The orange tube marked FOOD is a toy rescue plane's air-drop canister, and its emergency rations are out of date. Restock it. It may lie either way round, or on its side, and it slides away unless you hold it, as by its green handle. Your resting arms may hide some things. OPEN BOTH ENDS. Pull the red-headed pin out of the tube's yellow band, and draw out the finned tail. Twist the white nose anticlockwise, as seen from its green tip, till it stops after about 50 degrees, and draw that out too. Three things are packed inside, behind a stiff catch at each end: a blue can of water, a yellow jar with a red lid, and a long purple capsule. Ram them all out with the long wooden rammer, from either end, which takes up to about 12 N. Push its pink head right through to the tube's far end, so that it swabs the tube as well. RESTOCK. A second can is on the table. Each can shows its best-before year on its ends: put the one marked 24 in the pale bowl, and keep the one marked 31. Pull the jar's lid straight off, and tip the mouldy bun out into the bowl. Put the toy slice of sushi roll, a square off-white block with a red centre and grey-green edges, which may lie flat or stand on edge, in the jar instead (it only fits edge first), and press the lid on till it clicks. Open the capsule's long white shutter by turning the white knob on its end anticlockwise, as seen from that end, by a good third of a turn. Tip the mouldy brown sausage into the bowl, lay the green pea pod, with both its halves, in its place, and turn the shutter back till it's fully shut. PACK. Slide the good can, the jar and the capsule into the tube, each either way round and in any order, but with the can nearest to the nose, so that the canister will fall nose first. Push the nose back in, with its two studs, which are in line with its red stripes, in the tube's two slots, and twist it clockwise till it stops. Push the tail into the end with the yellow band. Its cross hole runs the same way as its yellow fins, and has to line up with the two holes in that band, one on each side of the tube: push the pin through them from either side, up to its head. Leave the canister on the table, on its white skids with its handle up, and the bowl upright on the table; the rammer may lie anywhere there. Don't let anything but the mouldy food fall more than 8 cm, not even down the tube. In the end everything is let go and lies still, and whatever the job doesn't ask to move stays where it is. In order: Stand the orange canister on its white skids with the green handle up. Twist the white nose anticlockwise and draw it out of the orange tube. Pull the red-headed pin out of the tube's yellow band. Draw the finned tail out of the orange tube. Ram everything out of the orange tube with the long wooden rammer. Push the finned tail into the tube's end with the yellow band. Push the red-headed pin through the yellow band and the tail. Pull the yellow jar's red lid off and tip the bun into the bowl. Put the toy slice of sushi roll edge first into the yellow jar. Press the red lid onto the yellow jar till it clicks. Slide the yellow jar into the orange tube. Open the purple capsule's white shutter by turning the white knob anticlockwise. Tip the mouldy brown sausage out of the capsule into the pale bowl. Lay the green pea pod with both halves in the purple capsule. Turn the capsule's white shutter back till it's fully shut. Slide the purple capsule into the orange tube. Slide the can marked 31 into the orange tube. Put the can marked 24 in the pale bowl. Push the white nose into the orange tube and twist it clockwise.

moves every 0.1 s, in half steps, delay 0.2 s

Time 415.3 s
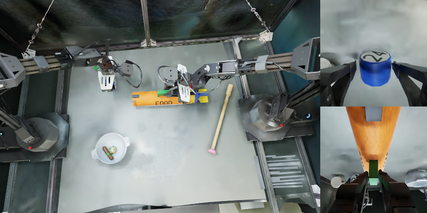C571 R501686327432573495506499400016 L439702346500600500491500600060

L495502497
L495502497
L495502497
L495502497
L497502497
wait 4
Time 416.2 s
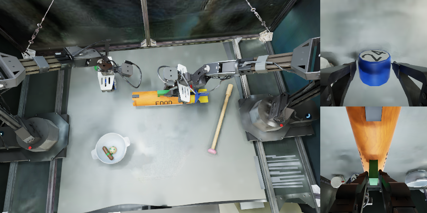C571 R501686327432573495506499400016 L439703345500600499491501600060

L500498500500498500475
L500498500500498500475
L500500500500500500484
L500500500500500500484
L500498500500500500484
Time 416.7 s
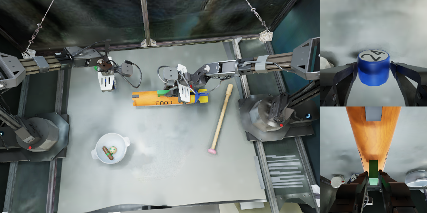C571 R501686327432573495506499400016 L439703345500600499490501599052

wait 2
L500496500
L499490502
L502472501
L504454500
L510432492502492496490
L516416481504486495490
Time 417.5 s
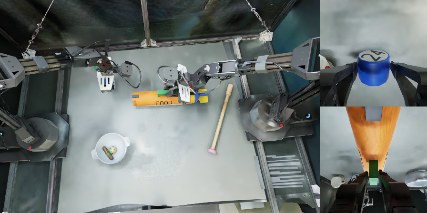C571 R501686327432573495506499400016 L438700344498600498490502599052

L524414454504476495490
L529418428504472495490
L532434418503474497490
L527452418503478497490
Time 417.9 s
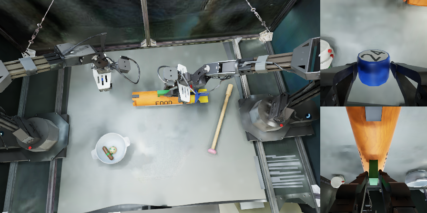C571 R501686327432573495506499400016 L440686335499600499471501596052

L520464419501478498490
L513474440501484498490
L513478440501486498490
L514482432501482498490
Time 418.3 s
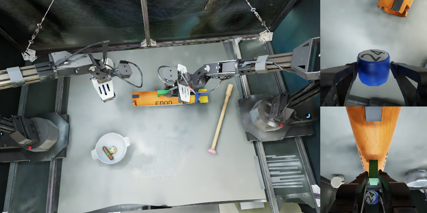C571 R501686327432573495506499400016 L443681323500600499459501591052

L517480420501480498490
L515484434503486499490
L513488433503486499490
L513490429500482500490
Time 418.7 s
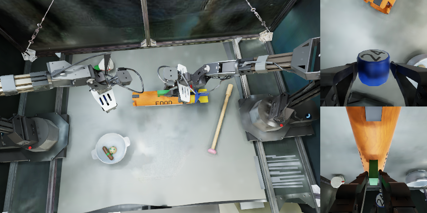C571 R501686327432573495506499400016 L445679311500600499448501585052

L516492419501480498490
L512494435501486498490
L511498433503486499490
L513502429501480498490
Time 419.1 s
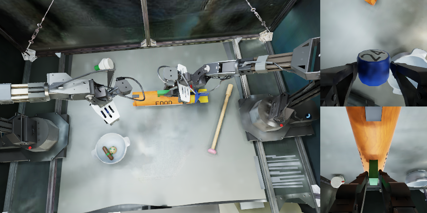C571 R501686327432573495506499400016 L447678299500600499437501578052

L516504419501478498490
L512504441501486498490
L510514445502484501490
L511526443502478501490
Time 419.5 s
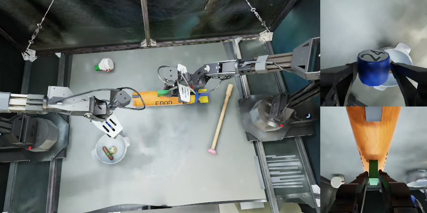C571 R501686327432573495506499400016 L449678287501600499427501568052

L507524452502486501490
L505530465502492501490
L504538478502492501490
L502532486
